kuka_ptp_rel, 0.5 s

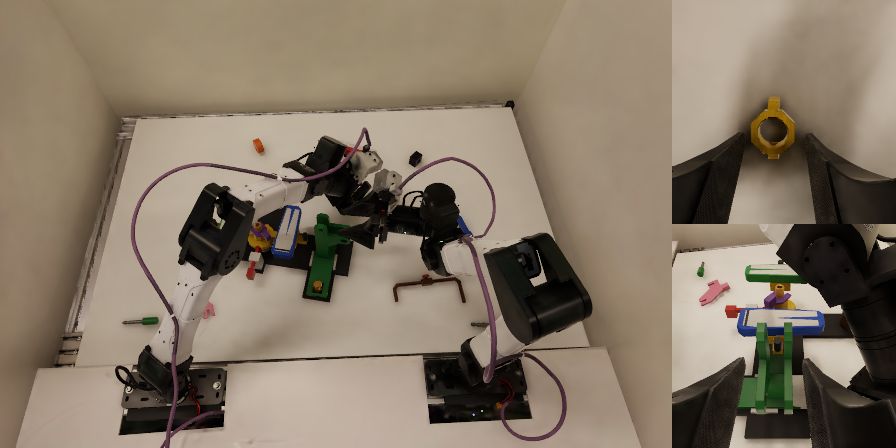R joints 19 89 31 57 -59 -1, 288 -53 175, 21 98 -1, 98 -21 0, 46. L joints -37 138 105 -16 16 19, 446 -78 19, 33 -61 -72, -88 -47 -1, 49. Camera -169 -24 945, 51 -1 -86, -4 -100 -1

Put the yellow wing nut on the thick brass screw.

R: GRIP(45.2)
L: PTP_REL {A1 -0.06, A2 0.58, A3 0.65, A4 -0.08, A5 -0.11, A6 0.02}
L: GRIP(49.3)
